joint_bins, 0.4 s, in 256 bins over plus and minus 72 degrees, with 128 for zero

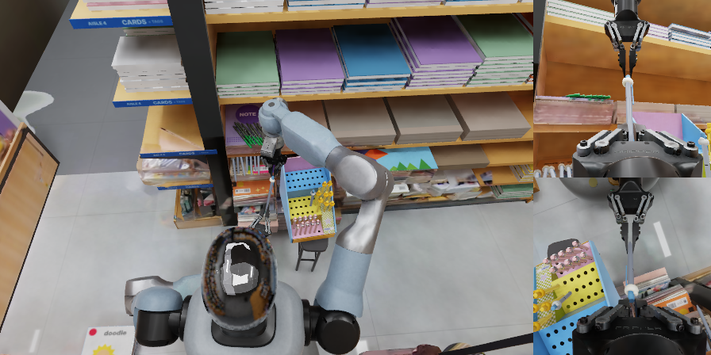R joints -111 -78 81 70 39 35 -77, 534 -54 288, -4 -1 -100, 24 97 -2, 9. L joints 36 -61 51 -106 -10 -16 -66, 460 -35 193, 93 -24 28, -25 -97 0, 9. Camera -141 -49 1286, 55 2 -83, 4 -100 0

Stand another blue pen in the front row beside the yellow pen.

130 130 128 133 122 127 133 0 128 128 128 128 128 128 128 78
